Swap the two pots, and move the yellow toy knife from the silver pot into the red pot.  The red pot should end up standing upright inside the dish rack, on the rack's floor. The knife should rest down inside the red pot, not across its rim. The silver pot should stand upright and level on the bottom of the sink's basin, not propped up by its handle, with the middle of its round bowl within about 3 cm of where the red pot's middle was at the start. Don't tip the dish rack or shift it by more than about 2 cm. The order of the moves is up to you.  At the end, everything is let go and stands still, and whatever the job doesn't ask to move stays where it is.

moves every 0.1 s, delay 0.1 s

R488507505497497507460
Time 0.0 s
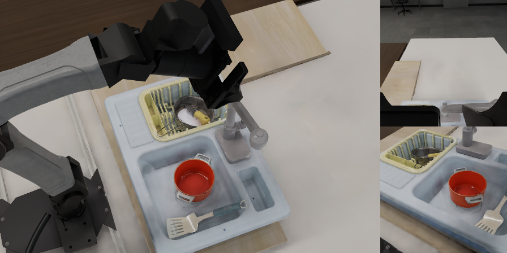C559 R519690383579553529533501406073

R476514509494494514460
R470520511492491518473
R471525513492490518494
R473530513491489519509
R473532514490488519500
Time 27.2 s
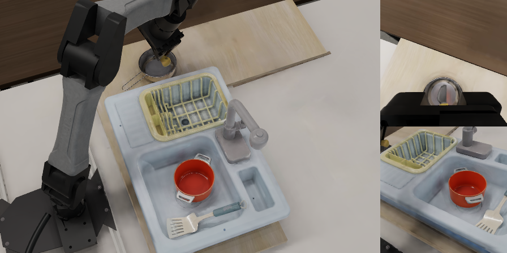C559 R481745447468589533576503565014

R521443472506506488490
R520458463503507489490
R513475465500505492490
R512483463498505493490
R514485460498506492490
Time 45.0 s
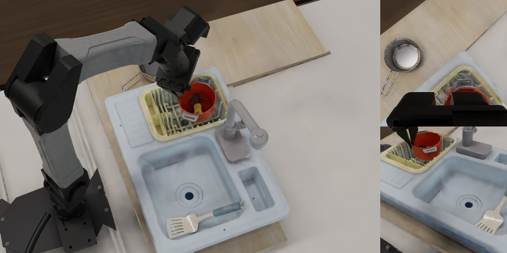C559 R494742413520592534592494461002

R493519489497500504498
R493516491497500504498
R494513493497500503498
R494511493497500503498
R494510492497500503498
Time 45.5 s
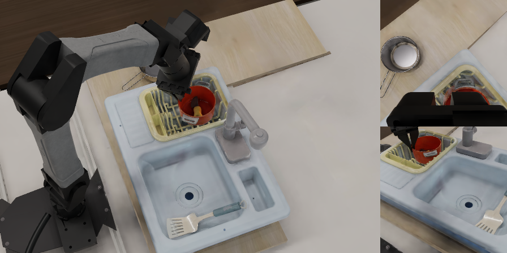C559 R494745413519592533592495461002

R495509492498500503498
R495508492498500503498
R495508493498500503498
R494508493498500502498
R495507494
R496504496
R500500499
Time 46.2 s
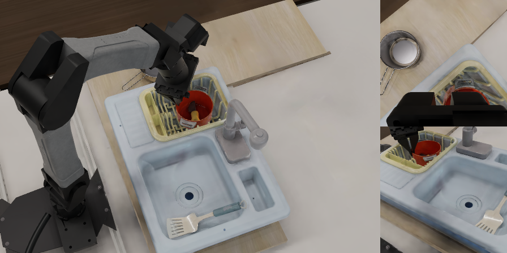C559 R492747411517593531592496461002

hold
hold
R500500499500500500518
R500500499500500500518
R500500499500500500515
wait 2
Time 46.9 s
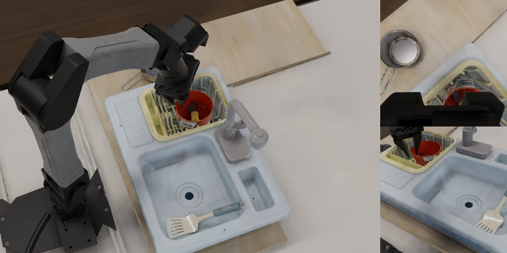C559 R492747411517593531592496461019

hold
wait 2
R502485502
R505471505
R505452510
R508437519505501495500
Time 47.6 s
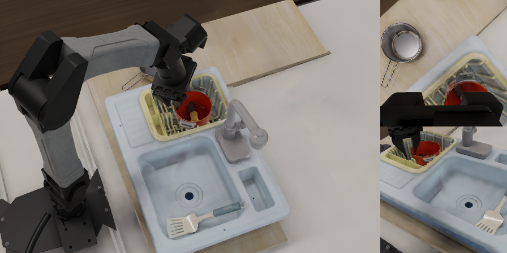C559 R490743409513595527592498461019

R495453527505505496500
R484472535505510496500
R477487534504512498500
R475496532504515499500
R477501531504517499500
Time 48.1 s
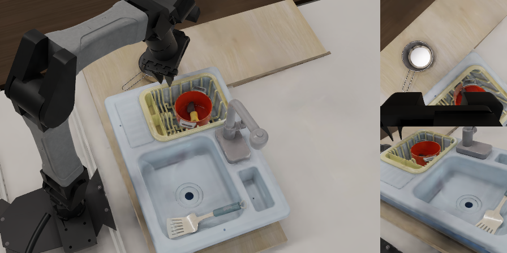C559 R484734419517594529590498456019

R476506529503516500500
R474513529501516501500
R476517528500516502500
R478518526499515502500
R484512521500513501500
